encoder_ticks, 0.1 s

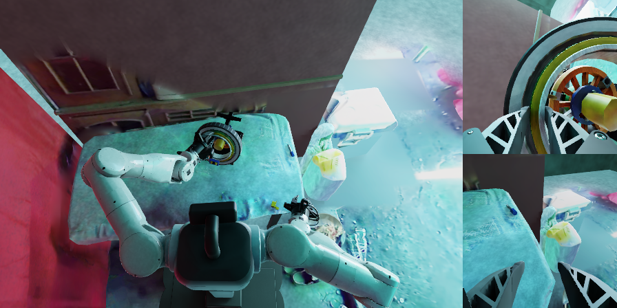R joints 16 28 -77 -134 60 -16 -51, 270 -384 117, 79 -34 -52, -39 -92 1, 40. L joints -21 -60 56 -108 -45 9 41, 545 11 271, 79 -55 -26, -39 -12 -91, 16. Camera -169 -33 1320, 50 -3 -86, -5 -100 0
2231,2370,1176,527,2735,1866,1463,40,1806,1366,2683,821,1531,2150,2513,16

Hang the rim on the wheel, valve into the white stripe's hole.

2231,2370,1176,527,2735,1866,1463,40,1811,1357,2677,839,1525,2145,2504,0
